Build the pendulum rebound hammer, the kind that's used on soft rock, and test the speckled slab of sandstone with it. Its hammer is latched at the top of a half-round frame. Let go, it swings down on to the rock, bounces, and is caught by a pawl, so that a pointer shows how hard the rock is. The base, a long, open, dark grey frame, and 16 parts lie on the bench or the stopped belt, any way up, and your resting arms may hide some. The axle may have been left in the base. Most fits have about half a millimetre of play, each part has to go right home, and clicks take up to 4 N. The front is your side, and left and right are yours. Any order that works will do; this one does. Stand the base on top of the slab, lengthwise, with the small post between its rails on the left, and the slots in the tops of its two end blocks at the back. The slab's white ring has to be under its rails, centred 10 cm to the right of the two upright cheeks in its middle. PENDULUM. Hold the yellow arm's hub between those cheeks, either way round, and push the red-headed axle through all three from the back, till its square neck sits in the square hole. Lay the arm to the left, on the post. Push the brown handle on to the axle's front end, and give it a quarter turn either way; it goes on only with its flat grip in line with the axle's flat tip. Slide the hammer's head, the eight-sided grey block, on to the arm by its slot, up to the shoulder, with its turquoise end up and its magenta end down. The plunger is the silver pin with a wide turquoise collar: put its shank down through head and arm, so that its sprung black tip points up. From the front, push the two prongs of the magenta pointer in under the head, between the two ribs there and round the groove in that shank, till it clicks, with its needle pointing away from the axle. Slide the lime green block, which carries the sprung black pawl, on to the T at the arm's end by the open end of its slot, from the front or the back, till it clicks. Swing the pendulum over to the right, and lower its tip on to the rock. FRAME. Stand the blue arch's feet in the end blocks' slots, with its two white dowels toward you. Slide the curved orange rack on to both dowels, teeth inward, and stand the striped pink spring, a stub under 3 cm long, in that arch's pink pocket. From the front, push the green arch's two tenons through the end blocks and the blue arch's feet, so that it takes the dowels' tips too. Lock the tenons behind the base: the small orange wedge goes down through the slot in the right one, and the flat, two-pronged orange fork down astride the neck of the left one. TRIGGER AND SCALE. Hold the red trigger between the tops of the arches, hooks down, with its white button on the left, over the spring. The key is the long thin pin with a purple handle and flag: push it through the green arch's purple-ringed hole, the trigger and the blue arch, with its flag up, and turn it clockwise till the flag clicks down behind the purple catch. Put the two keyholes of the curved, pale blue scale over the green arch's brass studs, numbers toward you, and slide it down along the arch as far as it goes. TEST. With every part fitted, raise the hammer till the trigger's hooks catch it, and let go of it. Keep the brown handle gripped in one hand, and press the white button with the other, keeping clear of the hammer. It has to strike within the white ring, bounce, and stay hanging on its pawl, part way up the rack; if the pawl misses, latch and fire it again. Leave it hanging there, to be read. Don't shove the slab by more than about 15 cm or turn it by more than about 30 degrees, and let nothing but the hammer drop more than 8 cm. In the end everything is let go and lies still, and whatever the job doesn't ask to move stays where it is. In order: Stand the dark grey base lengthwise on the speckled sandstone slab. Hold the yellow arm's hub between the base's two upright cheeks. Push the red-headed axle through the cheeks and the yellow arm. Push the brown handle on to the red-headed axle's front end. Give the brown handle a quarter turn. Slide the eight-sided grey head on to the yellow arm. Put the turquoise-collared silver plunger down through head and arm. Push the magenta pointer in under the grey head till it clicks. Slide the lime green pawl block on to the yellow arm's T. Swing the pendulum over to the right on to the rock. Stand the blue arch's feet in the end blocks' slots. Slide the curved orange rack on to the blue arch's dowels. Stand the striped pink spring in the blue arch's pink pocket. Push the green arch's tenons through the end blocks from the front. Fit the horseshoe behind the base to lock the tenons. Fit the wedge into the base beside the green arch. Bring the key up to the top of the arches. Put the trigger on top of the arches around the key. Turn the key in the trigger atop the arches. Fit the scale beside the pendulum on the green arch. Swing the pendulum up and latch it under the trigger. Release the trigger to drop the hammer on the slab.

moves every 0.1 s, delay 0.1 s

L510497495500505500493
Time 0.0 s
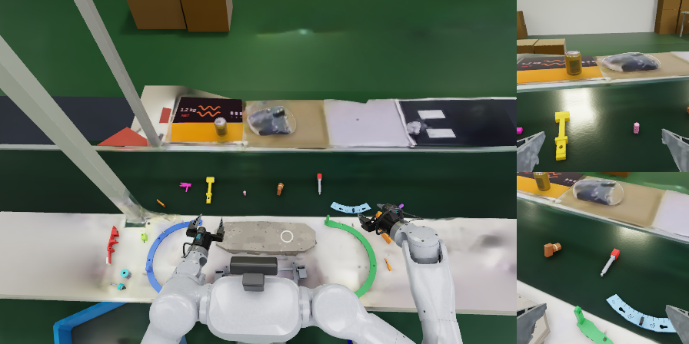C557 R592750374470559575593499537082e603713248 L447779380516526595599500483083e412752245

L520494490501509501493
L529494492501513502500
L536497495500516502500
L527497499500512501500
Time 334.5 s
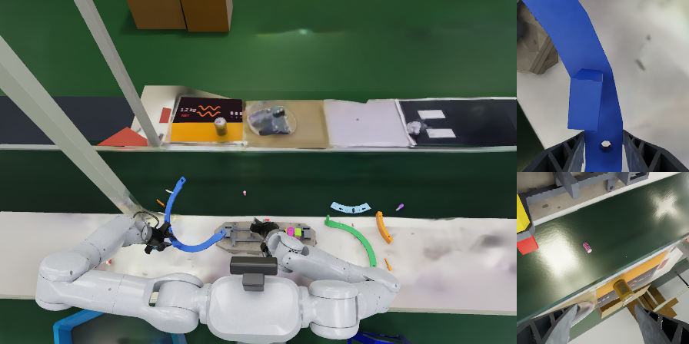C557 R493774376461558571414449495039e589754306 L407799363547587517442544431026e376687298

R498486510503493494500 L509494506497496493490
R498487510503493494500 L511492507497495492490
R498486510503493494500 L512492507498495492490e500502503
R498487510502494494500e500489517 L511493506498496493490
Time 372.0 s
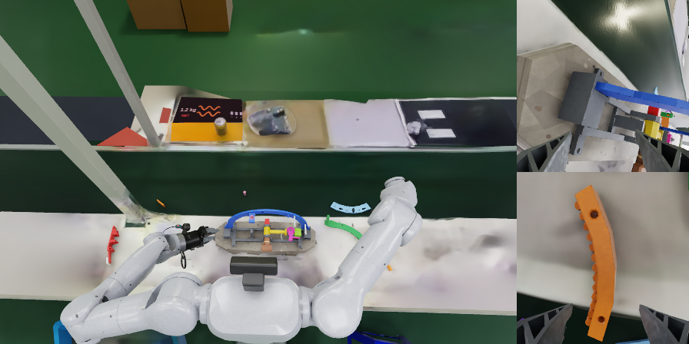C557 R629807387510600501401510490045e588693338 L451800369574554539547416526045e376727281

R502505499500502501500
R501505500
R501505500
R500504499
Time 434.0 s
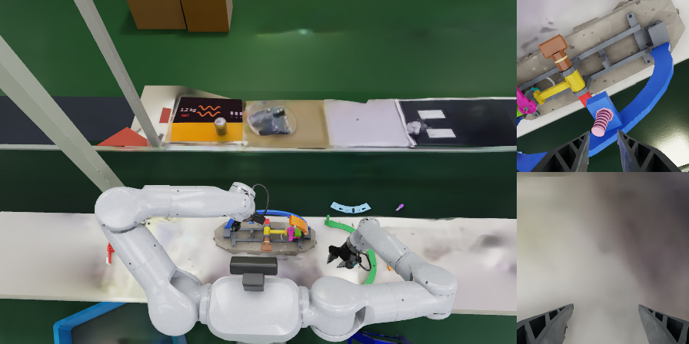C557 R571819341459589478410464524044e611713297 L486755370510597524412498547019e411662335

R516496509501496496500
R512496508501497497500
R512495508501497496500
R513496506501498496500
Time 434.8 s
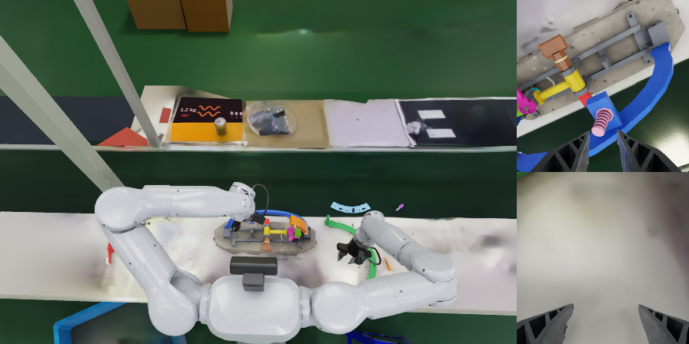C557 R582817345471593477405474516044e611706303 L486755370510597524412498547019e411662335

R515496504500497496500
R514496505500497496500
R512496504500498496500
R513496504500498496500
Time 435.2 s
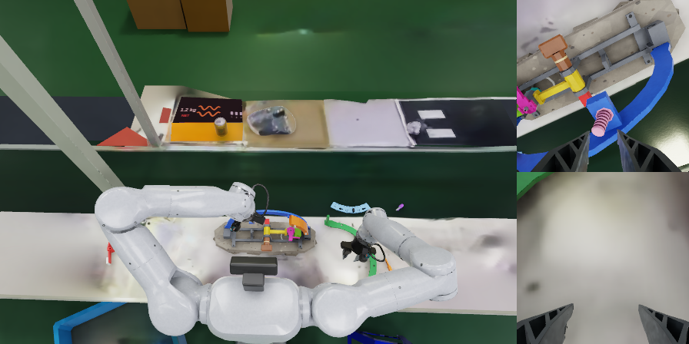C557 R587816346477594475403479513044e610702306 L486755370510597524412498547019e411662335

R514495504500497496500
R515495504500497496500
R515494505500497496500
R515495504500498496500
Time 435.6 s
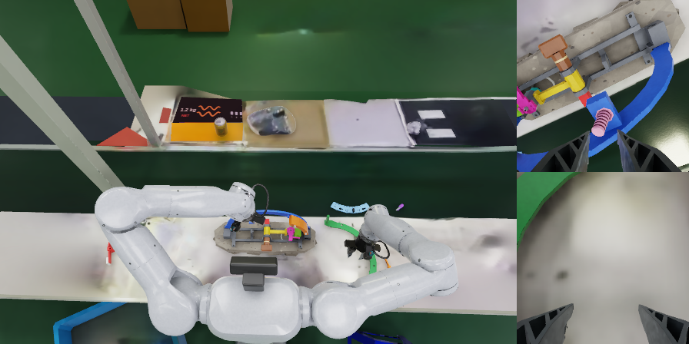C557 R593814348482595475402484509044e609699308 L486755370510597524412498547019e411662335

R515495504500498495500
R512496503500498496500
R512495504500497496500e494486510
R513494504500497496500e493484512
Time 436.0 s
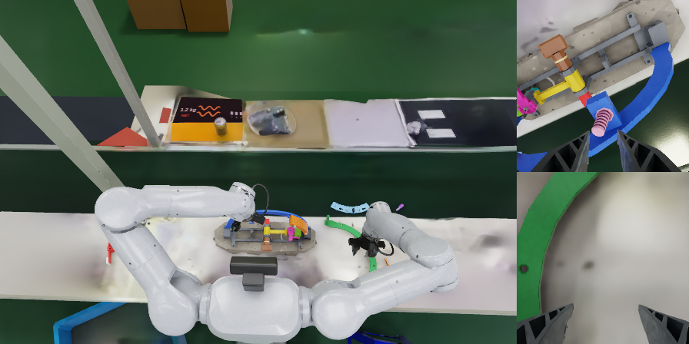C557 R597813349488596475401489507044e608696310 L486755370510597524412498547019e411662335

R515493505500497495500
R513494505500498496500
R512495503500498497500
R511495502500499497500e491485513
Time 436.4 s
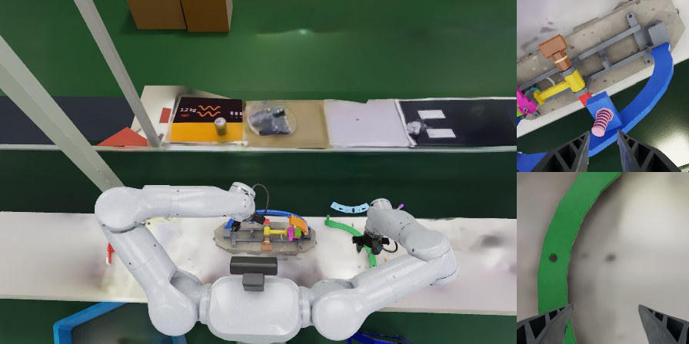C557 R603810351495597475400495503044e605692314 L486755370510597524412498547019e411662335

R509496502500499497500e488482517
R511494503500497496500
R509496503500498497500
R507497501e490489513
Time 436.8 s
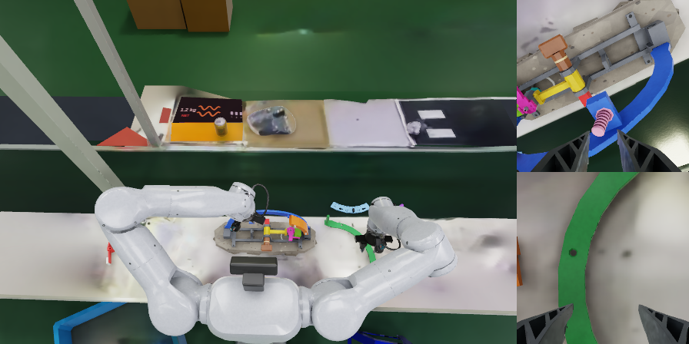C557 R606809352498597475400498501044e602687318 L486755370510597524412498547019e411662335

R507497500500499498500e486487516
R509498500499498497500
R505501500
R505503499499499498500e489495514
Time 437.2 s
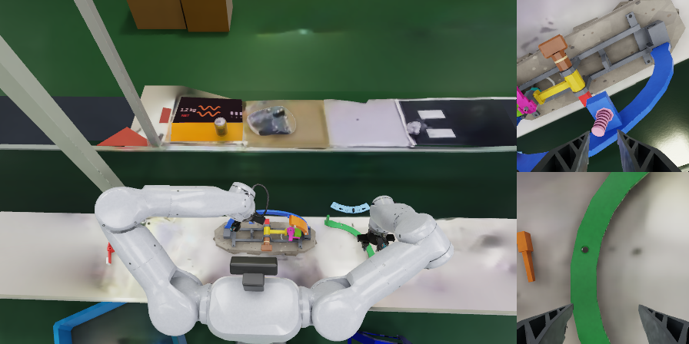C557 R608808352500597475400500500044e599684322 L486755370510597524412498547019e411662335

R505503499e486493516
R507501498499498497500
R506502499
R504503498
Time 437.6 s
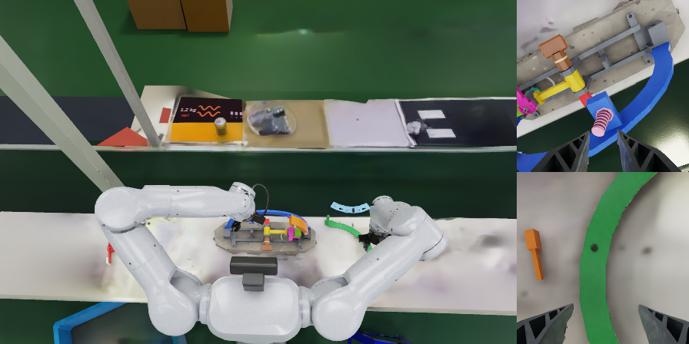C557 R610809353503597475400503499044e595683326 L486755370510597524412498547019e411662335

R505503499500500499500e489497512
R505503499500499498500e487496514
R508502498499498497500
R505502498
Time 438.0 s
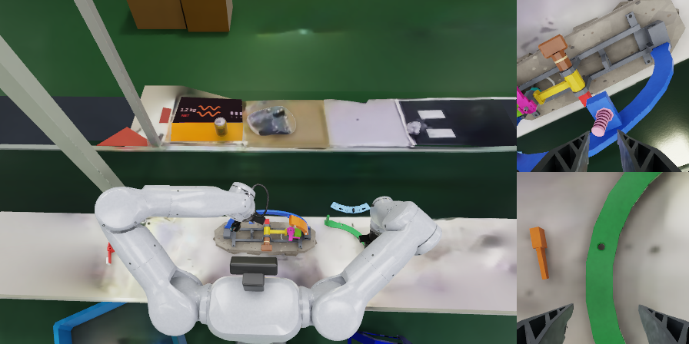C557 R612810353505597476400504498044e593683329 L486755370510597524412498547019e411662335

R504502498
R502501498e496500505
R501501498e495499505
R501500498
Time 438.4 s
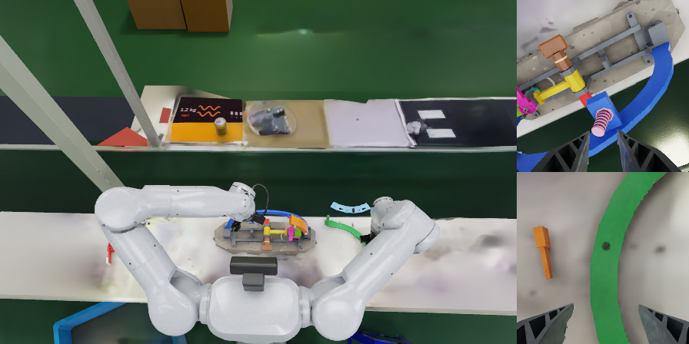C557 R612810353505597476400505498044e592683330 L486755370510597524412498547019e411662335

R500501498
hold
hold
hold
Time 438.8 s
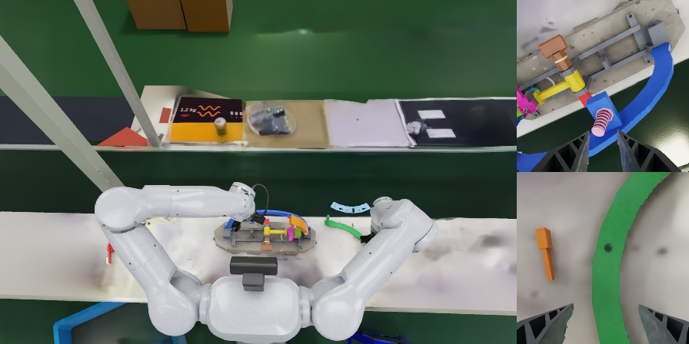C557 R613811353505597475400505498044e592683330 L486755370510597524412498547019e411662335

hold
R500505498
R501510497
R501509498
R501509499e496506507
R501509499e495506508
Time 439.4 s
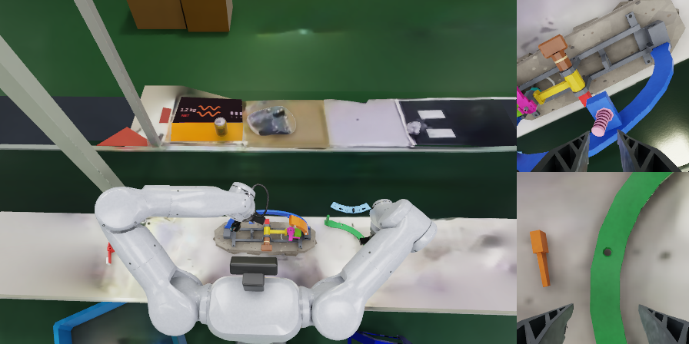C557 R612814352504597476400504498044e591685332 L486755370510597524412498547019e411662335

R503509497
R502508498
R501507499
R500506500
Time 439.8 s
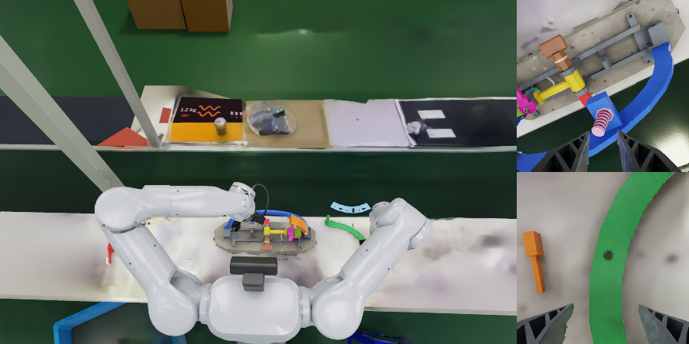C557 R613817351505597475400505498044e591687333 L486755370510597524412498547019e411662335

R501505500
R501505500
R501505500
R500505499
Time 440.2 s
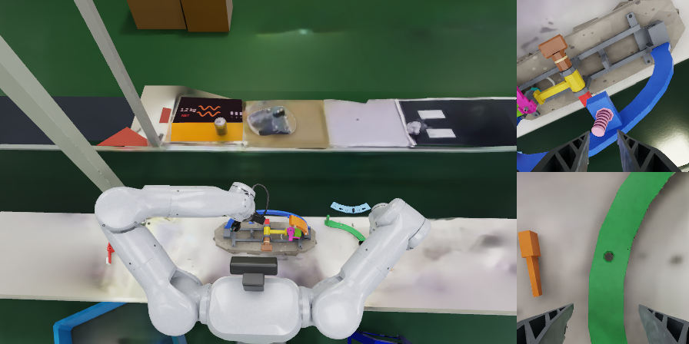C557 R613819350505597475400505498044e591689334 L486755370510597524412498547019e411662335

R500505499
R500505500
R501505500
R501504500
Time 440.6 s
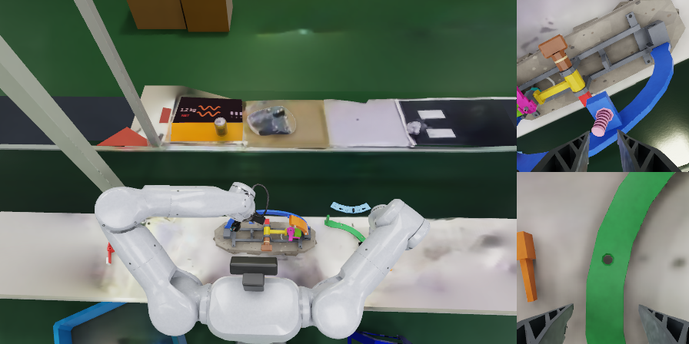C557 R613821350505597475400505498044e591690334 L486755370510597524412498547019e411662335

R501504500
R500505500
R500505500
R501505499
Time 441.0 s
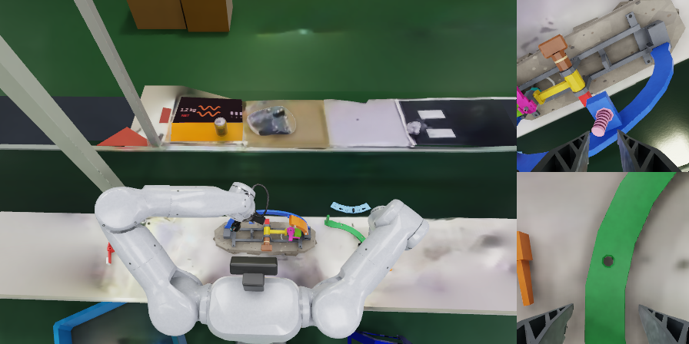C557 R613823349505597475400505498044e591692335 L486755370510597524412498547019e411662335

R501503500
R500501501500500499460
R500500502500500499460
R499500501500499500469
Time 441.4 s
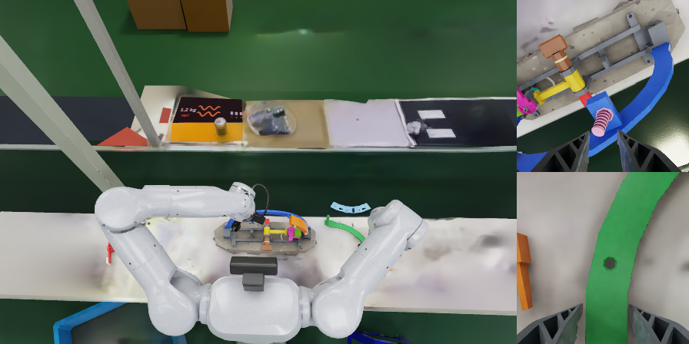C557 R614824349506597475400506498025e591692335 L486755370510597524412498547019e411662335

R500500501500500500475
R500500501500500500475
R500500501500500500475
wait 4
R500496500 L502495501500499496521
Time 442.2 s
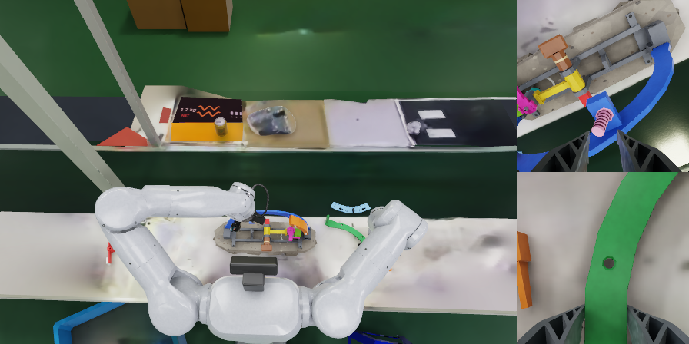C557 R614824349506597475400505498026e591692335 L486755370510597524412498547019e410662334

R500492500 L505489502500499493521
R502488500501501501490 L506488503500498491512
R504486501501503501490 L506491503500498491500
R506485501501505501490 L505493503500498491500
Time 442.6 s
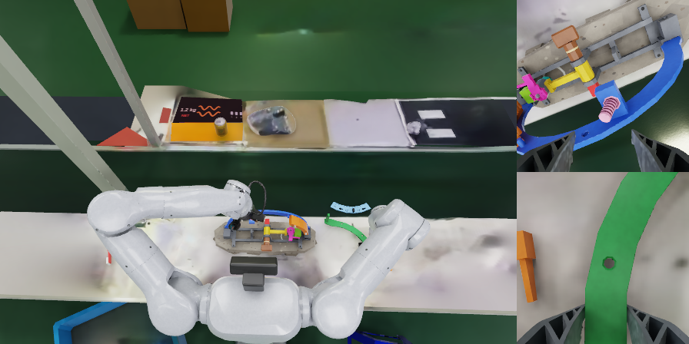C557 R614820350505597475400505499026e591689333 L488752371520595524411508545039e406664332

R505485501501505501490 L506494503499499491500
R504489500501503500490 L504496502499499493500
R504489501501504501490 L503497502500499495500
R505488501502505502490 L504496502500499495500
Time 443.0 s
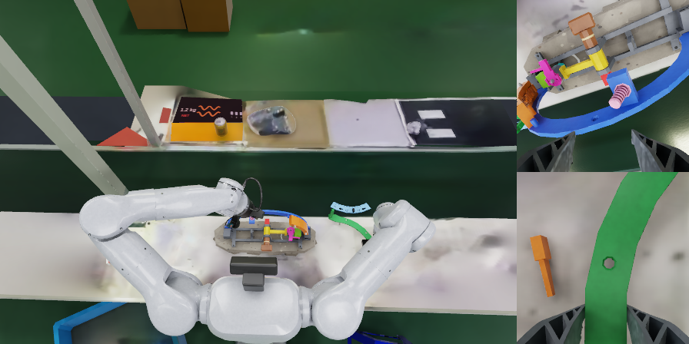C557 R615815350502597476400503504026e592686331 L490750372529593524412516544039e401667331

R508486502502506501490 L505496502499499494500
R508486502502506501490 L505496503499499494500
R508486503502506501490 L505497504499499494500
R508486503502506501490e498491498 L505496504500499494500
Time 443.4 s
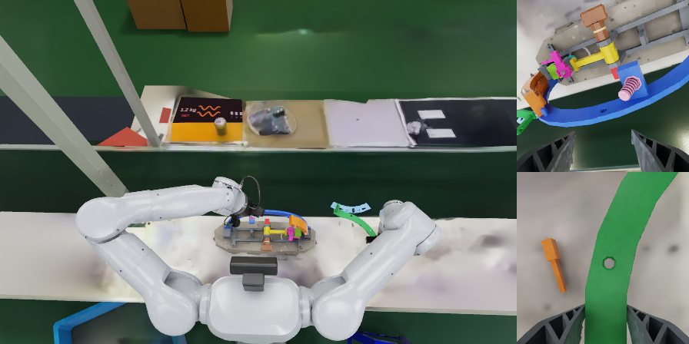C557 R618810351499598479401501511026e593683329 L492748373536590523413524543039e399669330

R507487503502506501490e496492500 L504497503500498495500
R507485503501505501490 L505496503499499495500
R505485504502506501490 L506496502499499494500e492511500
R505485505502506501490 L505496504499499493500e491513500
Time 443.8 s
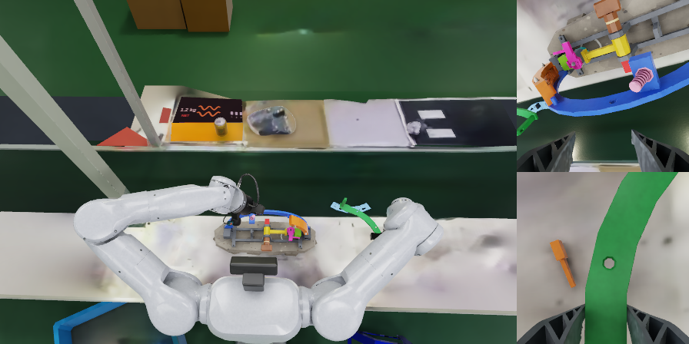C557 R619805353495598481402499519026e593680327 L494747374543587524414531541039e396672330

R504485504502507502490 L505497503498499493500
R504485504502507502490e495492501 L505496504499499493500
R504486504502506502490e492492504 L505496504499499494500
R501486504501505500490 L505496503499499494500
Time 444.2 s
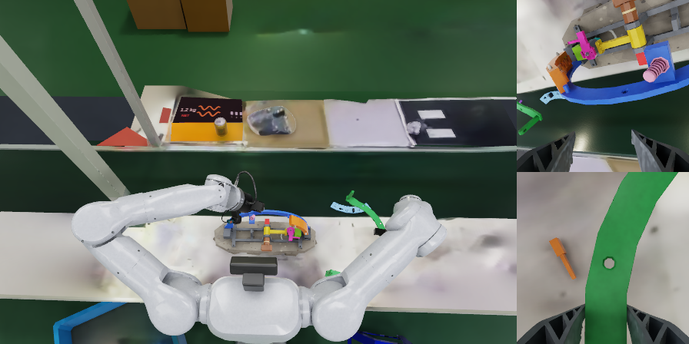C557 R620799354490598484404495528026e592677326 L496745375550583523417539540039e394675329

R496487505501506501490 L505496504499499494500
R492487505501506502490 L505496504499499494500
R492488505501506502490e490490504 L505496504499499494500
R492487504501505502490e488490506 L505496504499499494500
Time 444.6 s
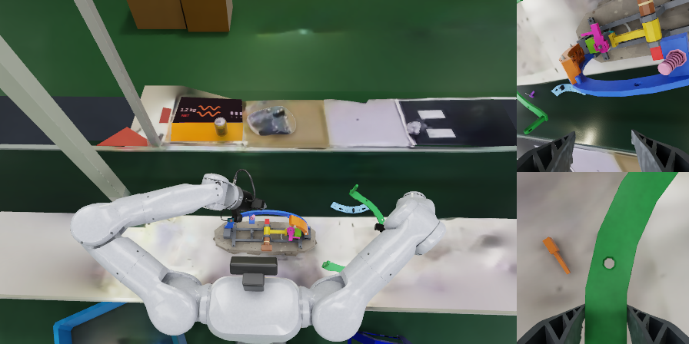C557 R617795356486598487407491536026e590674327 L498744376557579522420547539039e392677329

R493487504501505501490 L504496504498499494500
R495491502501504500490 L503497503499499495500
R494492502500504501490 L503497503499499496500
R492491503500505502490e489494506 L504497503499499495500
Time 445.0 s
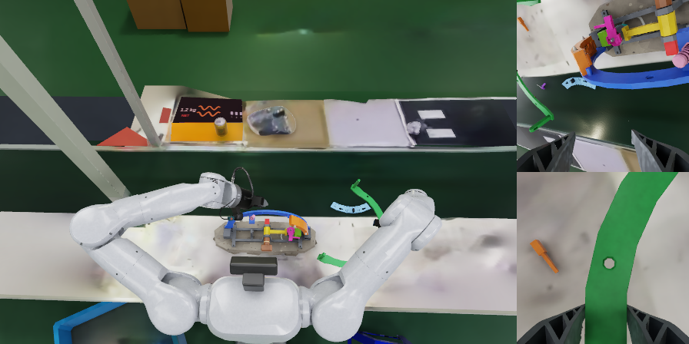C557 R614791358484598488410490542026e586671328 L499742378562575521423553537039e391679329

R491490505501505502490e486492508 L505496504499499494500
R492490503500504501490 L504497504498499495500
R491490503500505501490 L504497504498500495500
R490489504500505501490 L504496503499500494500
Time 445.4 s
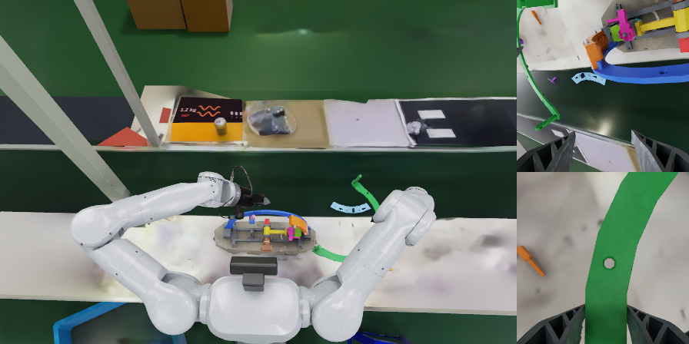C557 R610787360480598491413487548026e583668330 L501741379568571520427559535039e390681329

R490489504501505501490 L504497503499499495500
R490489504501505502490 L504497503499499495500
R491489503500505502490e486494506 L505496503498500494500
R491490504500505502490e484494508 L504496504498499494500
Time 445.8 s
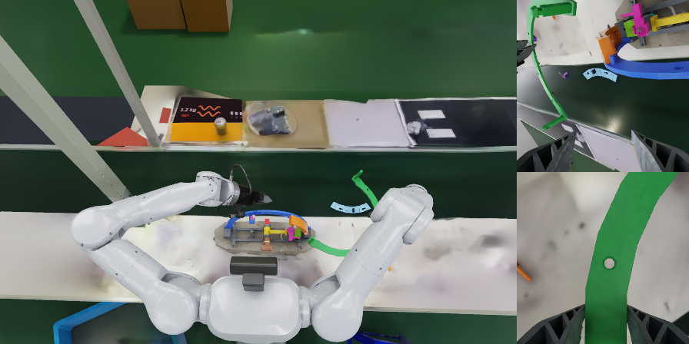C557 R605783362476597494418483554026e579665330 L503740380573566519432565534039e389683329

R491490502499505501490 L504497504499499495500
R490490502500505501490 L504497504499500495500
R491490503500505501490 L504497504498500495500
R491489504500505502490 L504497504498499495500
